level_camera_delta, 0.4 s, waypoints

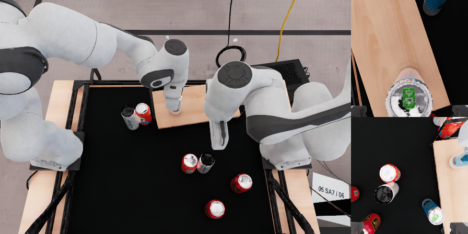R 126 699 287, -2 100 1, -4 -1 100, 77. L 9 846 480, 1 100 0, -16 0 -99, 78. Camera 1050, 1 91 40, 100 -1 0

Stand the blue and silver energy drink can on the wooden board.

L499471500500500501500
